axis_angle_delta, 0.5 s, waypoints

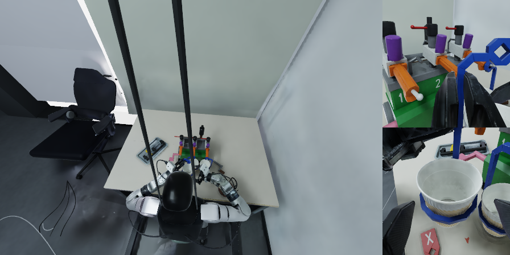R 236 -44 144, 35 88 -32, 90 -42 -15, 82. L 280 18 207, 75 -64 15, -65 -76 2, 7. Camera -124 -46 1026, 63 4 -77, 9 -100 2

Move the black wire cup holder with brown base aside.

right position: -0.7 -1.9 1.7; rotation: 0.53 -0.82 0.20 2.2; gripper: 8.2
left position: 0.0 0.0 0.0; rotation: 0.80 0.59 -0.09 0.1; gripper: 0.0
